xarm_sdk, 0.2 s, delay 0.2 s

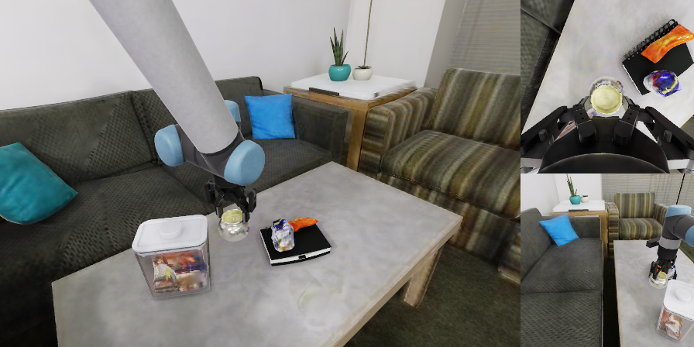R 693 133 123, 0 0 -100, 35 -94 0, 66. Camera 309 -323 569, 65 59 -47, 66 -75 -2
arm.set_servo_cartesian([693.2, 133.5, 123.3, 179.8, -0.2, 20.5])
arm.set_gripper_position(655)

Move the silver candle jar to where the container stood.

arm.set_servo_cartesian([707.8, 186.3, 86.7, 180.0, 0.2, 20.5])
arm.set_gripper_position(536)
